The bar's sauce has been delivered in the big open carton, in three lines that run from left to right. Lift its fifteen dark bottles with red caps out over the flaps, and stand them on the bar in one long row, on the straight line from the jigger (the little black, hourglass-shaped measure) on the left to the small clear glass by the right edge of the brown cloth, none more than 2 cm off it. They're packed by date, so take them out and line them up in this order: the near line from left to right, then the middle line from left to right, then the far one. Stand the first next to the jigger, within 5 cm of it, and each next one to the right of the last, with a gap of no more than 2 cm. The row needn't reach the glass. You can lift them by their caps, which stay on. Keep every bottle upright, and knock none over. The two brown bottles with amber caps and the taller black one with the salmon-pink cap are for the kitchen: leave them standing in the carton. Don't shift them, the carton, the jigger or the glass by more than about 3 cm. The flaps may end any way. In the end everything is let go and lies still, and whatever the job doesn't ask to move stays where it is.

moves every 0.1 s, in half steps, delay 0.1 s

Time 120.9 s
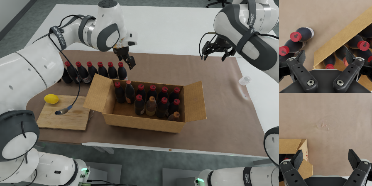C559 R596636379501600500599499488088e599580260 L482648381509599509568500427087e409582275

L522510422500494498500
L522514418500492498500
L527516412500492498500
L521516426500492498500
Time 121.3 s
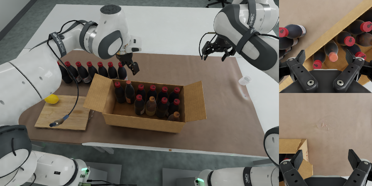C559 R596636379501600500599499488088e599580260 L487647370510599510568500427087e408580267

L520520424500494498500
L522524420500494498500
L528530414500492498500
L521528428500492498500
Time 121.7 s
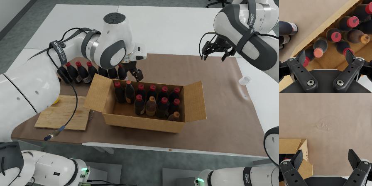C559 R596636379501600500599499488088e599580260 L491648359511599511568500427087e408580259

L519536428502492498500
L519546428502494498500
L522556424500494498500
L514546441500494498500
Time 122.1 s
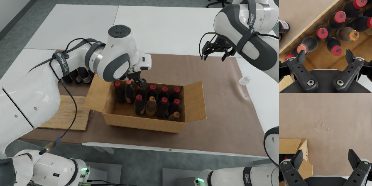C559 R596636379501600500599499488088e599580260 L496652349512599512568501427087e407580253

L507552457500492498500
L500556472500492498500
L498560478498492498500
L498558478498494500500
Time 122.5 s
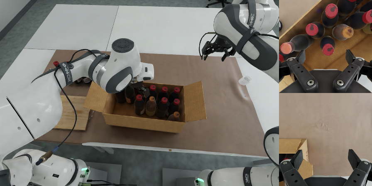C559 R596636379501600500599499488088e599580260 L498659345512598513568501427087e407580250

L499542482498494500500
L501534486498494498500
L501530490498494498500
L501530490498494498500
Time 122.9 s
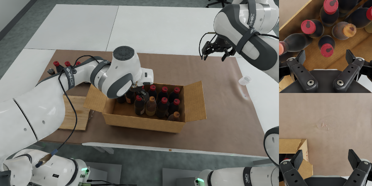C559 R596636379501600500599499488088e599580260 L497664344512598513568501427087e407580250

L501532490496494498500
L501532490496494500500
L503532490496494500500
L505530492496494498500
